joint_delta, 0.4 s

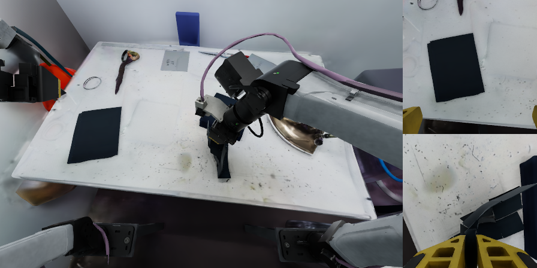R joints 39 102 84 -54 -16 -21, 277 -23 136, 5 40 -91, 89 -43 -14, 8. L joints 14 77 99 -83 7 11, 278 359 311, 49 0 -87, 1 -100 0, 94. Camera 63 12 552, 46 2 -89, 2 -100 -1

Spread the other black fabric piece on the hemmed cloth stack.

R502490521475492483492 L500500500500500500501
